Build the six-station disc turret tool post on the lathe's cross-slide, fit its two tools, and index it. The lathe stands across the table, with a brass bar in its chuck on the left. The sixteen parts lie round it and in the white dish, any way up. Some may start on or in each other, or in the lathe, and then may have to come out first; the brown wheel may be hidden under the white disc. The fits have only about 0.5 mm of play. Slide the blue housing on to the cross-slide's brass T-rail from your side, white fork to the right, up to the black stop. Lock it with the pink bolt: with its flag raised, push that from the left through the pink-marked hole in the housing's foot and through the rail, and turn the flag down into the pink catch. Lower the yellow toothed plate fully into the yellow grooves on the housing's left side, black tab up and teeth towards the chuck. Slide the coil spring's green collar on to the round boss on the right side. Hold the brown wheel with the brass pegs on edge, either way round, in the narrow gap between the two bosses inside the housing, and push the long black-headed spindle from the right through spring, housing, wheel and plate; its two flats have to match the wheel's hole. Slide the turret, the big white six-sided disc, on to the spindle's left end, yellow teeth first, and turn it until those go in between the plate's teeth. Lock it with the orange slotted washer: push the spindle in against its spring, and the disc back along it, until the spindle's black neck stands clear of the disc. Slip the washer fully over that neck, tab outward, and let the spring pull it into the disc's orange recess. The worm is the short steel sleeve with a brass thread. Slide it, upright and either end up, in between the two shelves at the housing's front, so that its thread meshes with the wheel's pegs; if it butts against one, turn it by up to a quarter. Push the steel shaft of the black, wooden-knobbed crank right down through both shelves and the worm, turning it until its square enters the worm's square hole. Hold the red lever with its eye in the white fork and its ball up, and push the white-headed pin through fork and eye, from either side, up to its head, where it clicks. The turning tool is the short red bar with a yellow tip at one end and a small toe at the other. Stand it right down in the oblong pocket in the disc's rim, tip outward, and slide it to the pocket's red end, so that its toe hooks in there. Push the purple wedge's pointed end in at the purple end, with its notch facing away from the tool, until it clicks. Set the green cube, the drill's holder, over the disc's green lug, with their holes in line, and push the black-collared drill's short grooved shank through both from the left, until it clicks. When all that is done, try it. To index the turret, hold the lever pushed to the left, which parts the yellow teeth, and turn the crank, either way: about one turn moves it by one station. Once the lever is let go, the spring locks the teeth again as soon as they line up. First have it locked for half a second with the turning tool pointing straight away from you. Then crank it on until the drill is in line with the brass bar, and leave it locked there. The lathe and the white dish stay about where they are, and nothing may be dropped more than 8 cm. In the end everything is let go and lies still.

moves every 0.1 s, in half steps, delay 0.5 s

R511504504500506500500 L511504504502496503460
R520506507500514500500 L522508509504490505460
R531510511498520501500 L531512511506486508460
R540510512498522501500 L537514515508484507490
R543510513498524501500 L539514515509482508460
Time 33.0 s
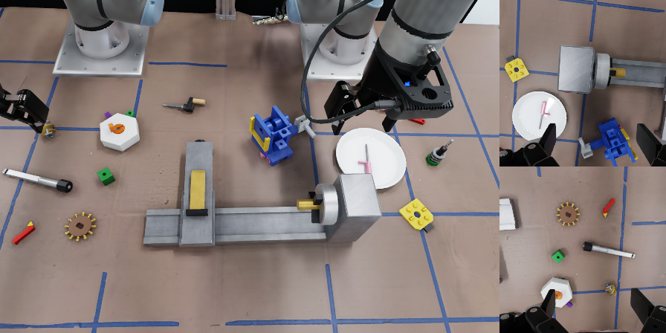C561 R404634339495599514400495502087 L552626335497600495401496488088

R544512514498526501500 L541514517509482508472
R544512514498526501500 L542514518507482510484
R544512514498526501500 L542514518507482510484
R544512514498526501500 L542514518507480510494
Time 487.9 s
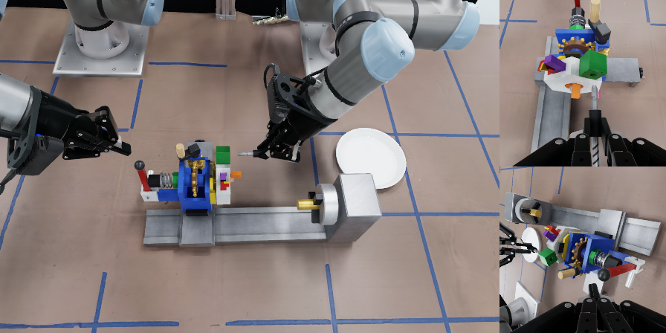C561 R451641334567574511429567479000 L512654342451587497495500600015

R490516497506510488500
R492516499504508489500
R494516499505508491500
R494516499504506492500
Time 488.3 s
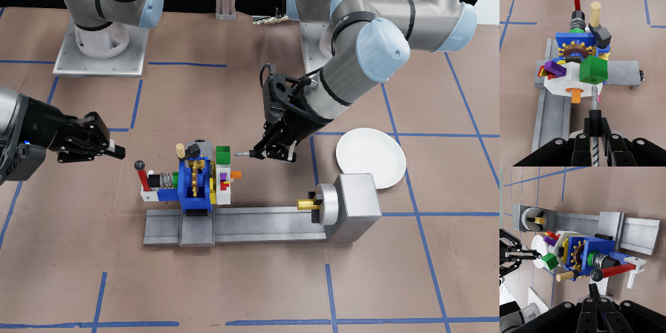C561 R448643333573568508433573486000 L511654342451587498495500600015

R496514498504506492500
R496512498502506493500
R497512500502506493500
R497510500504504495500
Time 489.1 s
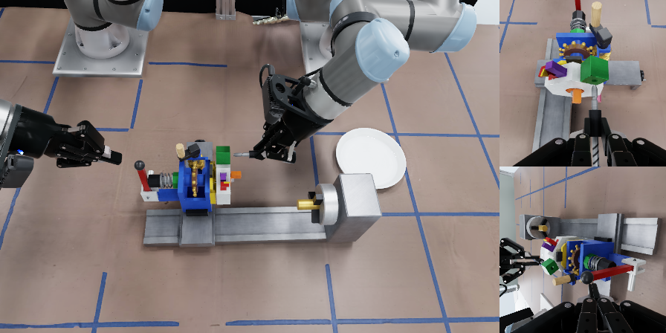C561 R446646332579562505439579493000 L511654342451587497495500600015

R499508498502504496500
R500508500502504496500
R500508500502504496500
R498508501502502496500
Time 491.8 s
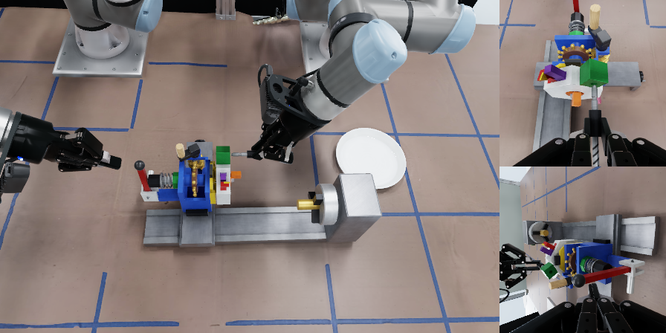C561 R445649332582557504443582498000 L509654342451587498496500600015

L490500497
L490500497
L492500499
L493500498
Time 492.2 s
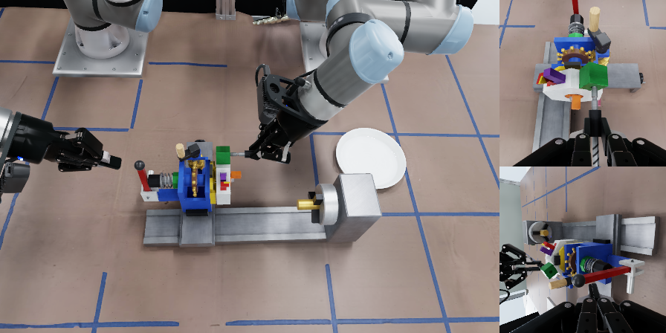C561 R445649332582557504443582498000 L508654342451587498496500600015

L493500498
L492500499
L492500499
L493500498
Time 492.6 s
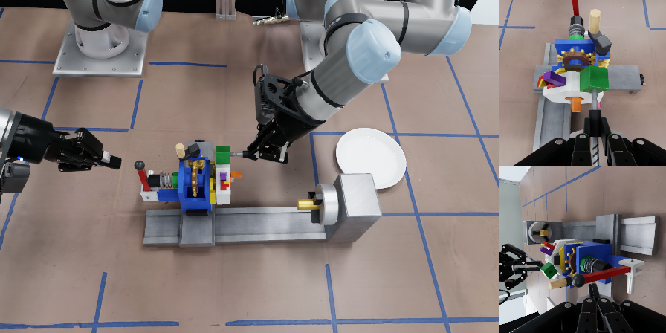C561 R445649332582557504443582498000 L507654342451587498496500600015

L494500499
hold
hold
hold
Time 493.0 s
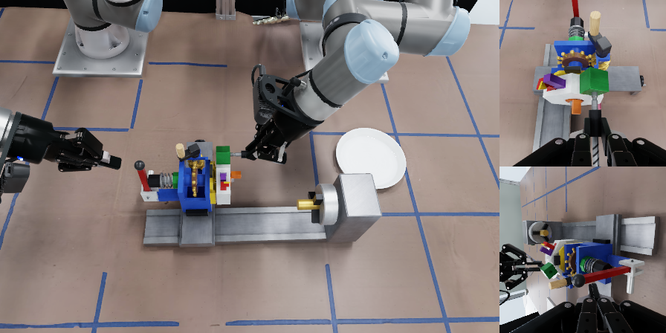C561 R445649332582557504443582498000 L506654342451587498496500600015

hold
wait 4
L497500500
L492500499
L490500500
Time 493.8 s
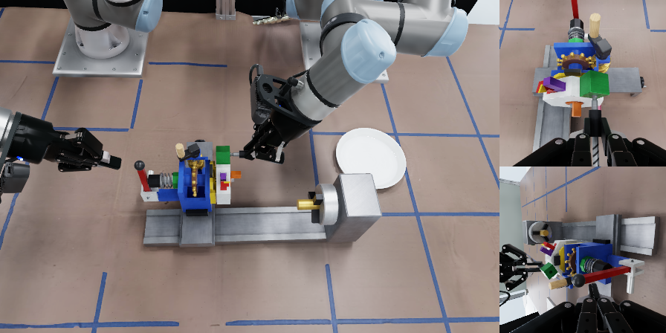C561 R445649332582557504443582498000 L506654342451587498496500600015

L489500499
L487500500
L489500499
L489500499
L490500500
L490500500
L490500500
L490500500
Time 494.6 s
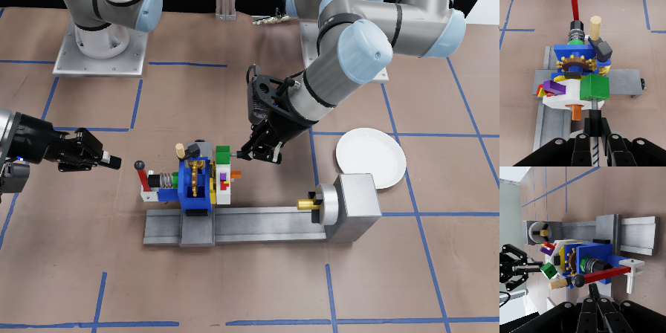C561 R445649332582557504443582498000 L504654341451587498496500600015

L492500499
L493500500
L493500500
L493500500
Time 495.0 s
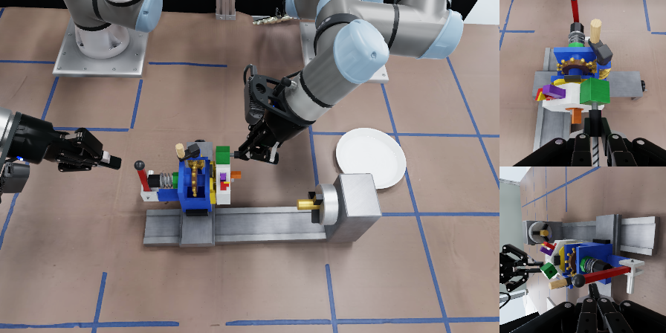C561 R445649332582557504443582498000 L503654341451587498496500600015

L493500500
L493500500
L493500500
L493500500
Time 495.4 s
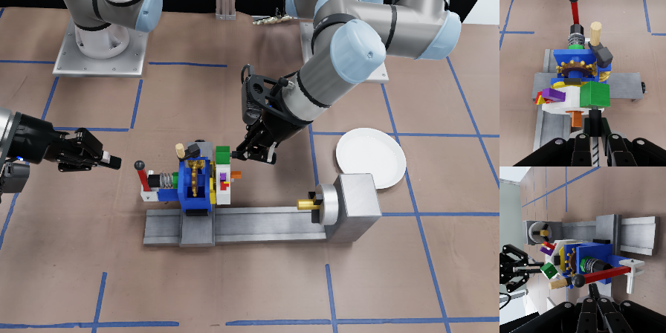C561 R445649332582557504443582498000 L502654341451587498496500600015

L494500499
L496500501
hold
hold
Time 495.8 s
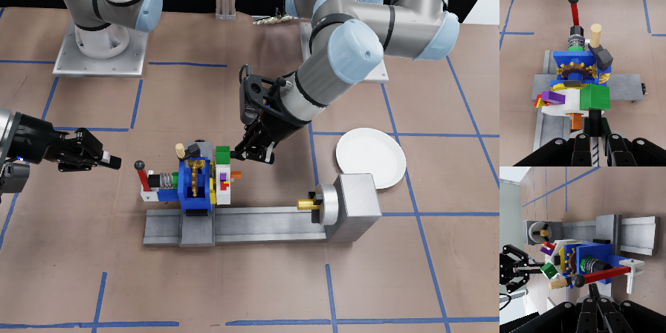C561 R445649332582557504443582498000 L501654341451587498496500600015

hold
L497500500500500503514
L497500500500500503512
L497500500500500503512
L497500500500500503512
L500502503501500502507
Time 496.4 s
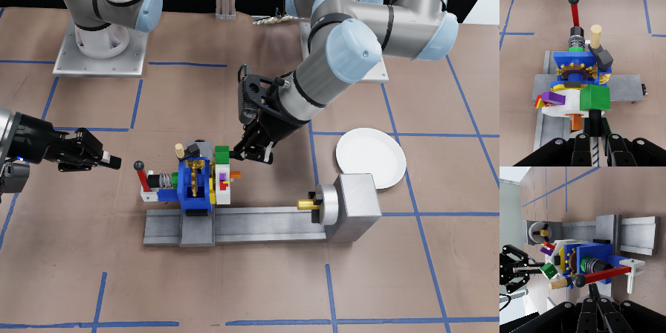C561 R445649332582557504443582498000 L501654341451587498496500600015

hold
hold
hold
hold
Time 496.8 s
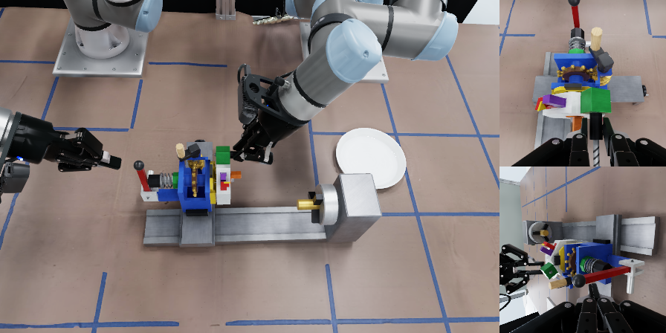C561 R445649332582557504443582498000 L500654341450587498496500600027

hold
hold
hold
hold
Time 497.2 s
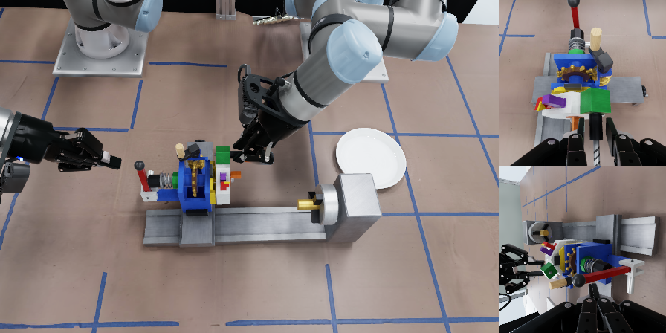C561 R445649332582557504443582498000 L500654341450586498496500600026

hold
L506488498
L512478499
L517468499
L519462498
L519458498499500498506
L514454499498500497506
L514452499499500496506
L510460500499500496506
L496468498499500496500
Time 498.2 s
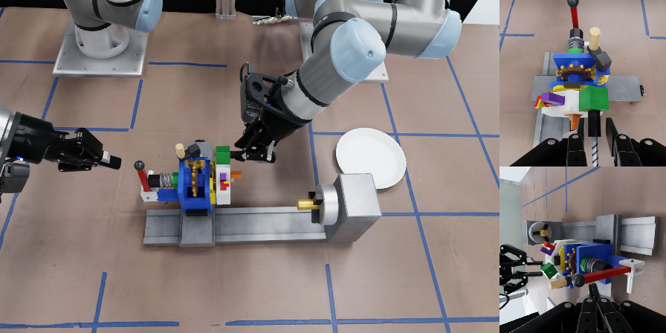C561 R445649332582557504443582498000 L502652342450586499496499600026

L480478497500500493500
L468484497498500491500
L462488499500500490500
L459494499500500490500
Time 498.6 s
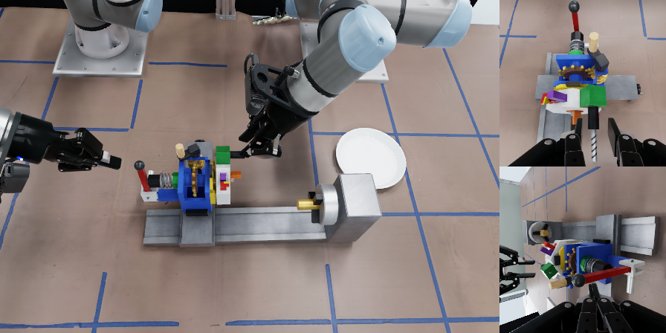C561 R445649332582557504443582498000 L503647342451587499496500600033

L456496499500500490500
L453496498500500490500
L456496499500500490500
L455496497500500490500
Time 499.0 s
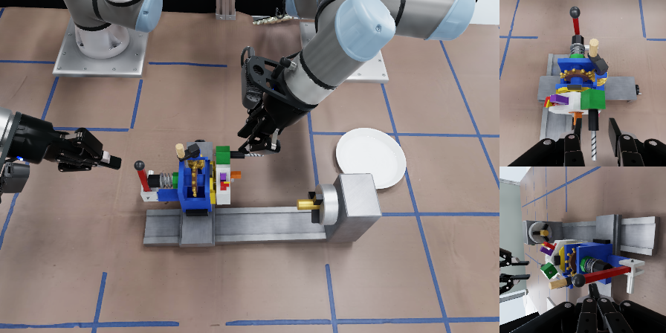C561 R445649332582557504443582498000 L501645341453588498496500600033

L453496498500500490500
L453498498500500490500
L456498499500500490500
L456498499500500490500
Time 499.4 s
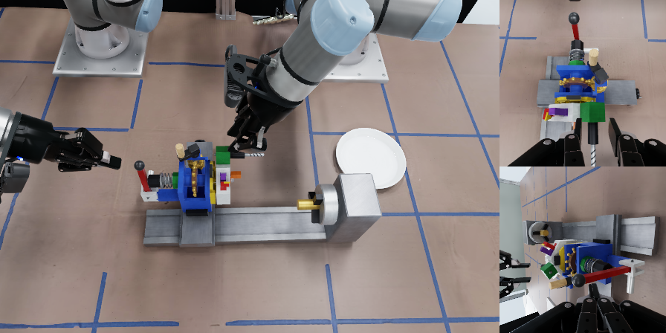C561 R445649332582557504443582498000 L496644341457590498496500600033

L454498500500500490500
L454498500500500490500
L456498499500500490500
L458496497501500492500
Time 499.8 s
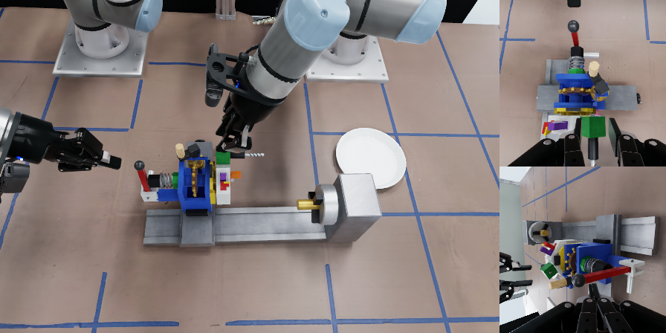C561 R445649332582557504443582498000 L491644341461592498496500600033

L460496498501500492500
L463498498501500492500
L466498498500500493500
L470498500500500493500
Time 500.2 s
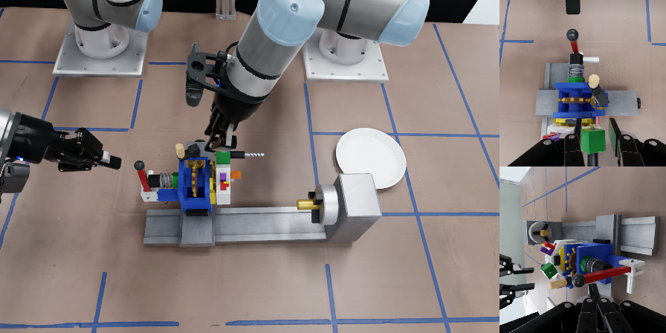C561 R445649332582557504443582498000 L486644341465594499496500600033

L473498501
L477498500
L479498499499500496500
L482498499
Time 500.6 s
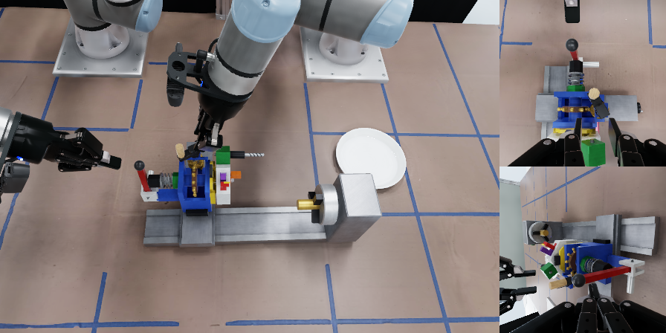C561 R445649332582557504443582498000 L481643341468595499496500600033

L483498498
L484500499500500497500
L484500499
L486500498500500497500
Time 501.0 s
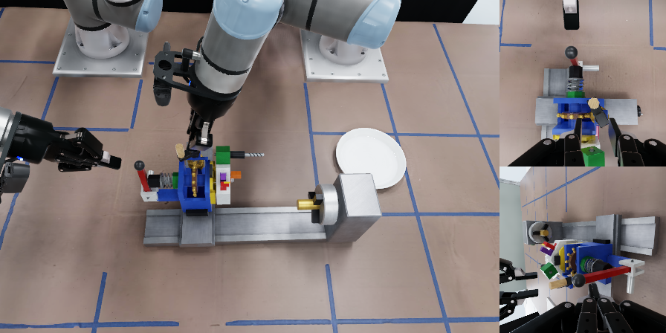C561 R445649332582557504443582498000 L478643341470595499496500600033

L487500500
L489498499500500497500
L489498499
L489498499
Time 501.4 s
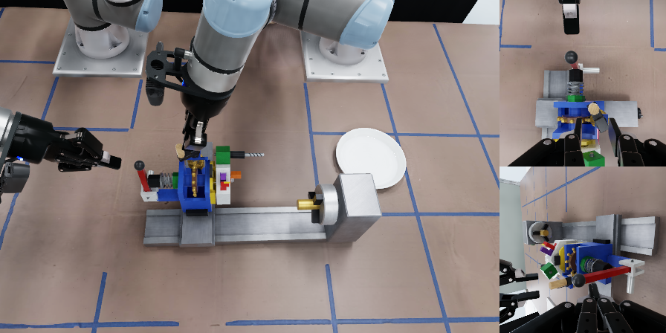C561 R445649332582557504443582498000 L476643341471596499496500600033

L490498500500500497500
L490500500
L490500500
L490500500
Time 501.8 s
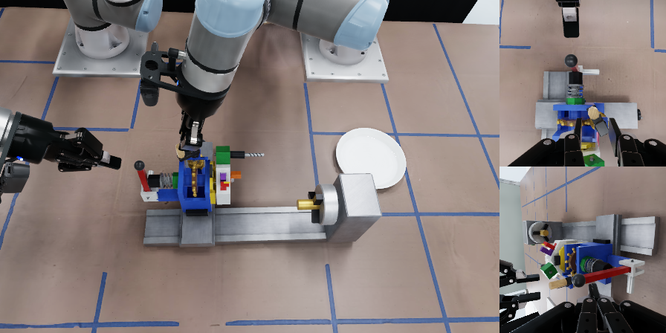C561 R445649332582557504443582498000 L475643341472596499496500600033

L490500500500500497500
L492500499
L492498499
L492498499
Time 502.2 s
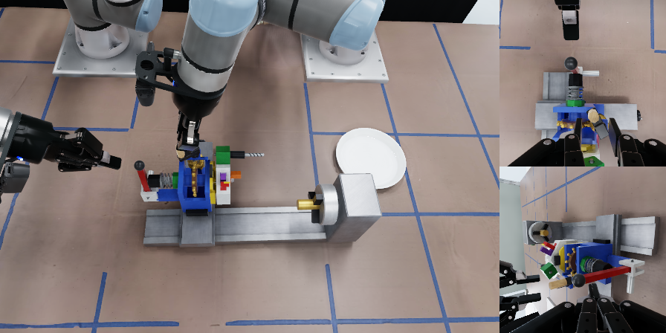C561 R445649332582557504443582498000 L474643341473596499496500600033

L493498498
L494500499
hold
hold
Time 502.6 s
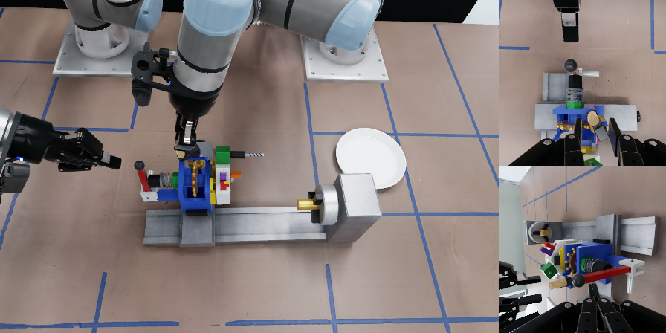C561 R445649332582557504443582498000 L473643341474597499496500600033

hold
hold
hold
hold
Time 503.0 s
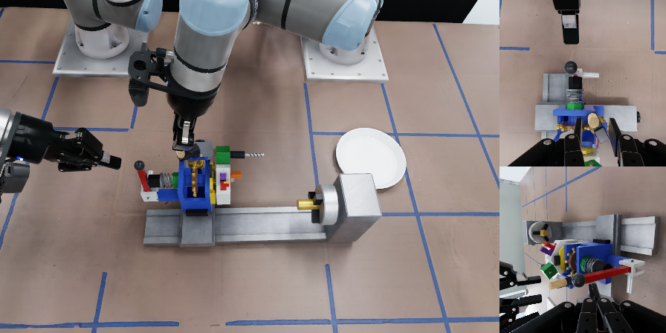C561 R445649332582557504443582498000 L472643341474597499496500600033

hold
R508500501 L502512499
R514500502 L502522499
R518500501 L503530500
R523500500 L504536502
R523500500 L504538502
R523500500 L503536500
R521500501 L503534500
R521500501 L503528500
R523500500 L503524500
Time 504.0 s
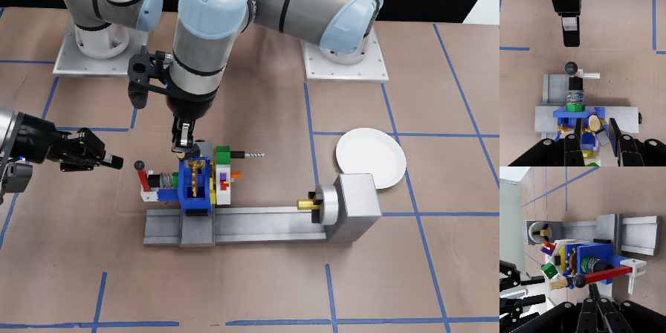C561 R447649332582557504443582498000 L472645341474597499496500600033

R523500500 L503518500
R521500501 L503514500
R520500500 L503510500500500500468
R518500501 L503508500500500500468
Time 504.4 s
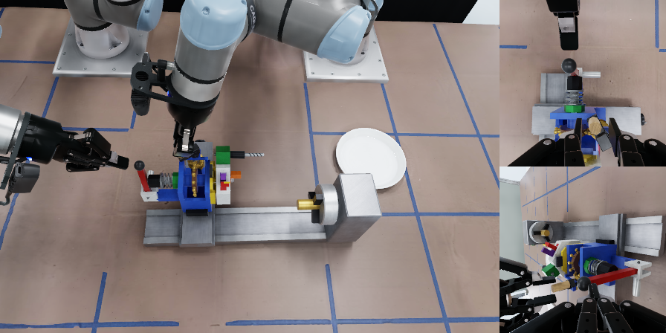C561 R449650332582557504443582498000 L472649341474597499496500600033

R517500502 L503506500500500500468
R517500502 L503504500
R514500502 L503502500500500500481
R514500502 L504502502500500500486
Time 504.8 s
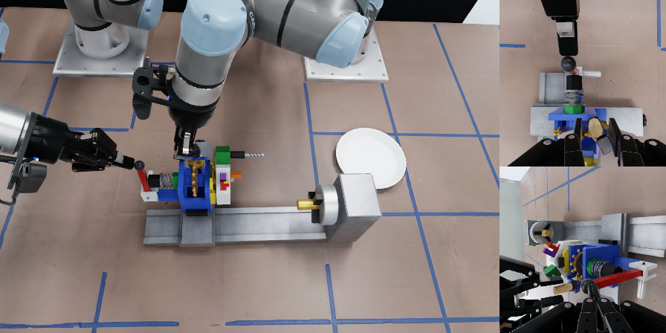C561 R452650332582558503443582498000 L472651341474597499496500600033

R511500501 L504502502500500500486
R511500501 L502502503500500500486
R511500501 L502502503
R511500501 L502502503
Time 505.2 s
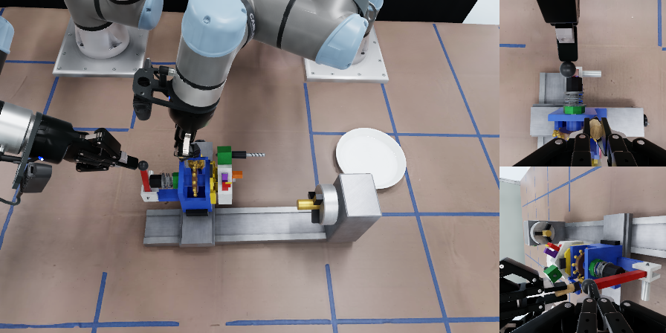C561 R454650332582558503443582498000 L472651341474597499496500600015

R511500501 L502502503
R511500501 L502502503
R511500501 L502502503
R511500501 L502502503
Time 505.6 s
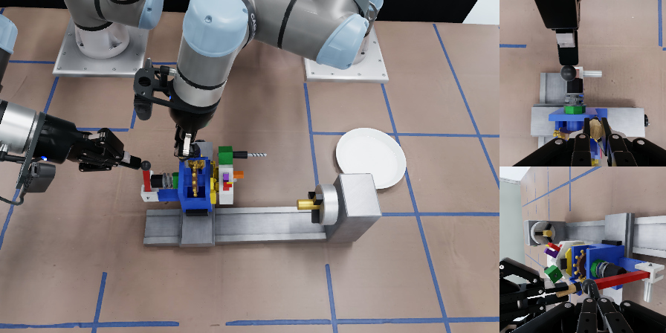C561 R455650332582558503443582498000 L472651341474596498496501600015

R511500501 L502502503
R511500501
R510500500
R508500501
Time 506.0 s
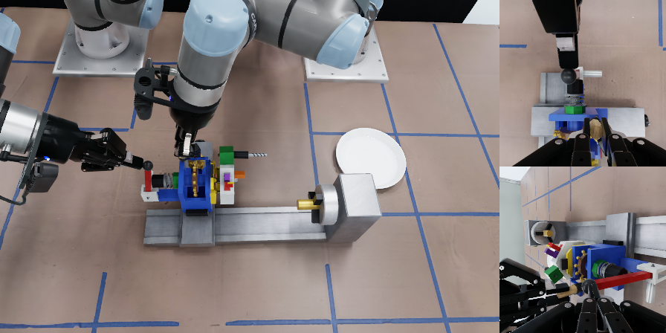C561 R456650332582558503443582498000 L472651340474596498496501600015

R507500500
R506500501
R506500501
R506500501
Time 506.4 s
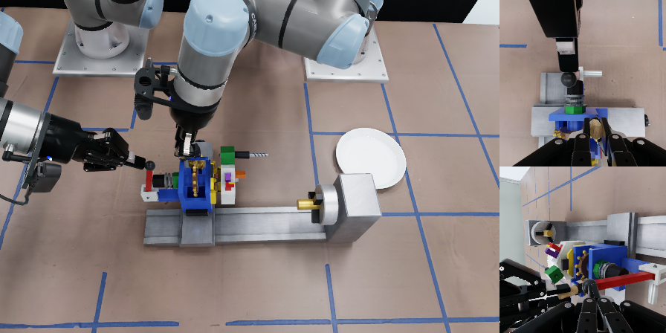C561 R457650332582558503442582498000 L472651340474596498496501600015

R504500502
R504500502
R504500502
R504500502
R504500502
R504500502
R504500502
R504500502
R504500502 L499502508
R504500502 L495502516
R504500502 L495502524
R504500502 L493502530
R504500502 L497502535
R504500502 L501504537
R504500502 L505504536
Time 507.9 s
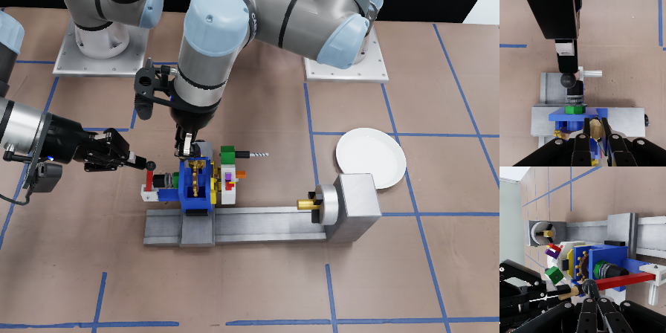C561 R457650332582558503442582497000 L472651341474596498496501600015

R504500502 L510504535
R504500502 L514504535
R504500502 L518504534
R504500502 L523504530
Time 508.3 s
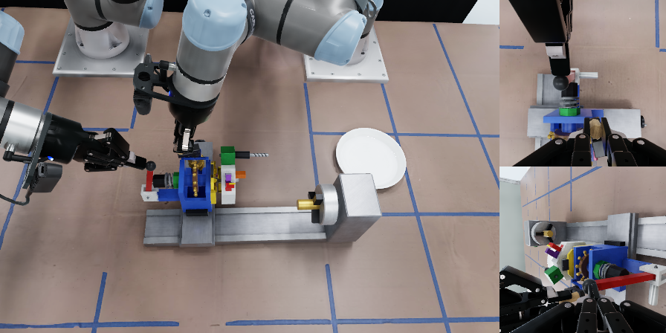C561 R457650332582558503442582497000 L471651344473596498496501600015

R504500502 L526504528
R504500502 L530502522
R504500502 L532502518
R504500502 L534502514
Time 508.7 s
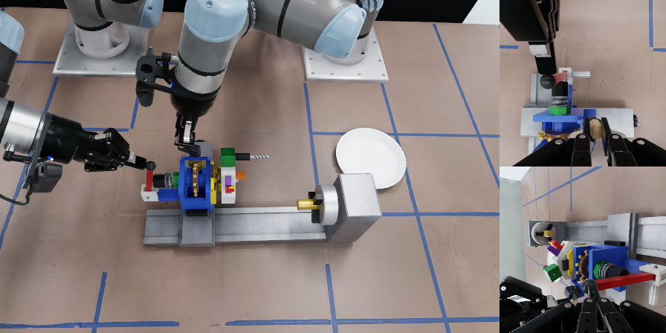C561 R457650332582558503442582497000 L472651348473596498496501600015

R504500502 L535502509
R496500501 L534502504
R486500501 L531502501
R486500501 L526502500
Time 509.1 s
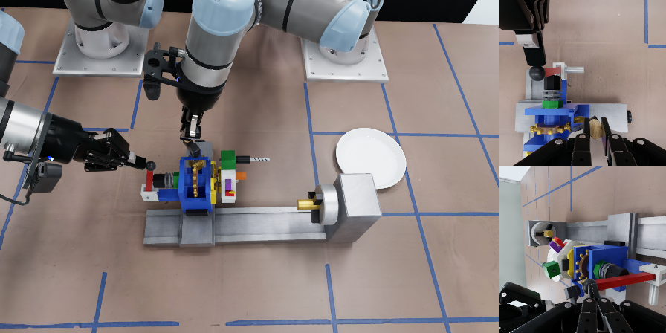C561 R457650332582558503442582497000 L475651351473596498496501600015

R480500500 L523502497
R476500498 L522502496
R476500498 L519502495
R474500500 L518502494
